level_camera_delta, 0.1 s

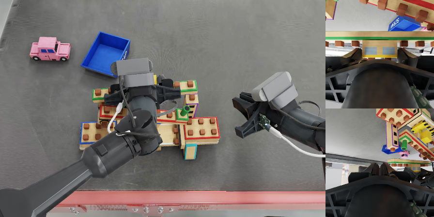R 198 597 336, -51 56 66, -79 -1 -61, 0. L -26 614 390, -2 56 83, -99 8 -8, 63. Camera 840, 3 88 47, 100 -3 0

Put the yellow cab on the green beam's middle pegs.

R500500500500500500500 L501502500501501500459
